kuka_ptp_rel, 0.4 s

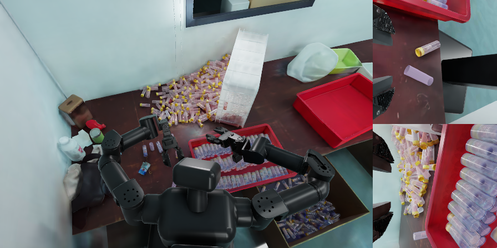R joints -87 -68 96 -127 89 -21 22, 497 -90 173, 64 54 -54, -64 77 1, 46. L joints -79 40 -96 -81 29 -36 -94, 324 114 88, -62 -26 -74, -30 95 -8, 48. Camera -184 32 1234, 57 2 -82, 4 -100 0

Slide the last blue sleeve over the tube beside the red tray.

R: GRIP(46.3)
L: PTP_REL {A1 -4.80, A2 -2.55, A3 -7.35, A4 -7.44, A5 -5.99, A6 -3.04, A7 1.89}
L: GRIP(49.0)
